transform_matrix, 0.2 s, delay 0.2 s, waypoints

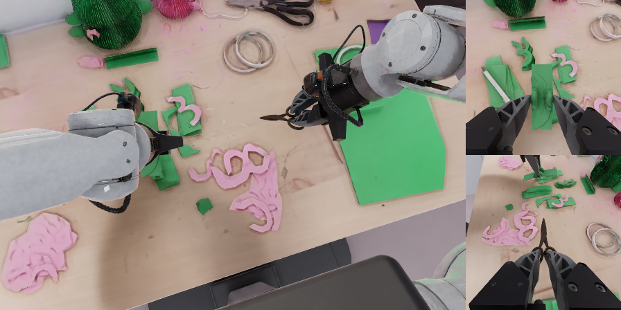R 322 -170 93, 12 54 -83, 98 -22 0, 12. L 360 102 73, 33 -10 -94, -23 -97 3, 35. Camera 103 22 786, 26 -8 -96, -30 -95 0
right matrix: 0.181 0.976 0.121 0.322 0.810 -0.217 0.545 -0.170 0.558 0.000 -0.830 0.093; gripper: 0.012
left matrix: 0.917 -0.232 0.326 0.360 -0.209 -0.972 -0.104 0.102 0.341 0.027 -0.940 0.073; gripper: 0.035

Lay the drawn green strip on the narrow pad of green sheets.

right matrix: 0.185 0.976 0.114 0.308 0.824 -0.217 0.523 -0.202 0.535 -0.003 -0.845 0.092; gripper: 0.000
left matrix: 0.930 -0.197 0.312 0.357 -0.180 -0.980 -0.084 0.102 0.322 0.022 -0.946 0.068; gripper: 0.030
